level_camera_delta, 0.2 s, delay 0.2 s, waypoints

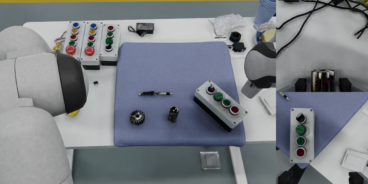R 365 679 438, 0 100 0, 76 0 65, 77. L -370 883 579, -8 98 18, 91 0 41, 44. Camera 901, 0 86 52, 100 0 0

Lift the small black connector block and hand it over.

R500500500499500500501 L501496498500500499456
